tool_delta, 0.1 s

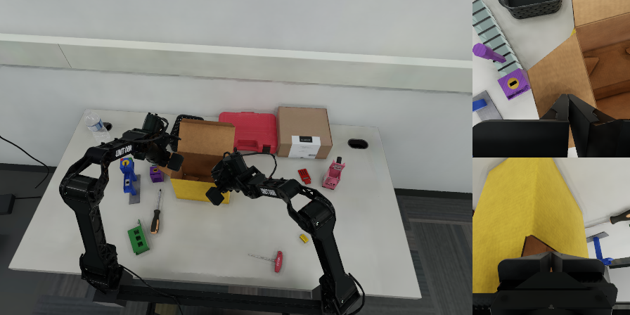R -52 949 518, -58 70 42, -59 0 -81, 0. L -253 928 589, 13 94 31, 93 -1 -36, 0. Camera 1136, 2 84 55, 100 -2 0

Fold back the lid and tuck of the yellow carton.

R503500501499502500500 L500497497501499501500
